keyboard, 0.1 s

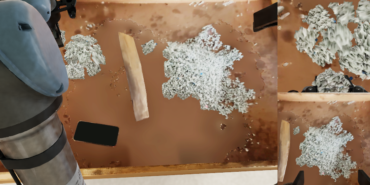R 292 334 333, -3 87 49, 100 -1 8, 88. L -283 685 577, 0 100 0, 33 0 -95, 44. Camera 767, 3 89 46, 100 -3 0

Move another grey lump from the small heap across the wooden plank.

L> d26 w10 x41
